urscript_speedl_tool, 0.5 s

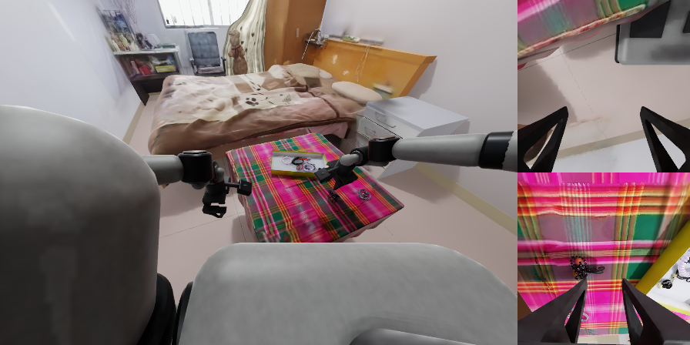R 315 474 377, -1 100 5, -33 -5 94, 45. L -125 454 266, 1 100 -4, 2 -4 -100, 89. Base. Camera 535, 1 73 68, 100 -1 0

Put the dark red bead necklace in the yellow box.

speedl(in_tool([-0.014, -0.072, -0.009, 0.07, 0.02, -0.20]), a=5) # right
rq_move(125) # right
speedl(in_tool([0.000, 0.000, 0.000, 0.00, 0.00, 0.00]), a=5) # left
rq_move(2) # left
set_base([0.000, 0.000, 0.000])
